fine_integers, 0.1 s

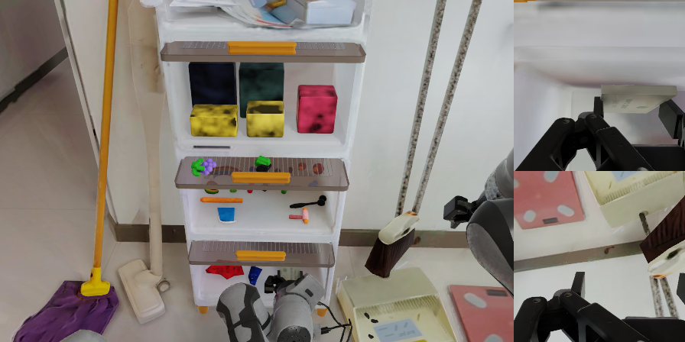R 285 -376 406, 48 -12 -87, 25 97 0, 89. L 487 -37 36, 90 -3 -43, 3 100 -1, 59. Camera -322 33 947, 83 2 -56, 3 -100 0
28502,-37616,40637,3257,26001,-863,8869,48742,-3710,3588,212,20175,-270,5926

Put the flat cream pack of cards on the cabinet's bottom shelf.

28507,-37629,40647,3238,25995,-882,8880,49524,-2913,2067,151,20145,-100,1949
